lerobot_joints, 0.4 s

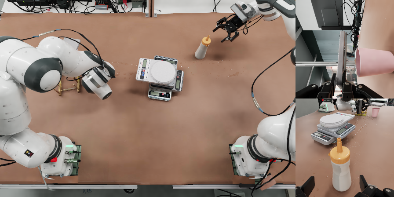R joints -31 66 44 -61 11 89 -117, 660 -397 152, -37 76 -53, 90 44 0, 84. L joints -33 31 0 -139 106 92 -80, 543 487 129, 76 65 0, -1 2 -100, 14. Camera -90 33 1036, 36 0 -93, 0 -100 0
{"right_j1.pos": -30.6, "right_j2.pos": 66.1, "right_j3.pos": 43.9, "right_j4.pos": -60.6, "right_j5.pos": 11.2, "right_j6.pos": 89.3, "right_j7.pos": -116.7, "right_grip.pos": 100, "left_j1.pos": -33.2, "left_j2.pos": 31.1, "left_j3.pos": -0.4, "left_j4.pos": -138.7, "left_j5.pos": 106.1, "left_j6.pos": 92.0, "left_j7.pos": -80.1, "left_grip.pos": 16}

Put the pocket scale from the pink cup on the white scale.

{"right_j1.pos": -30.6, "right_j2.pos": 66.1, "right_j3.pos": 43.9, "right_j4.pos": -60.6, "right_j5.pos": 11.2, "right_j6.pos": 89.3, "right_j7.pos": -116.7, "right_grip.pos": 99, "left_j1.pos": -35.4, "left_j2.pos": 17.7, "left_j3.pos": -3.0, "left_j4.pos": -144.6, "left_j5.pos": 103.6, "left_j6.pos": 93.1, "left_j7.pos": -52.9, "left_grip.pos": 0}
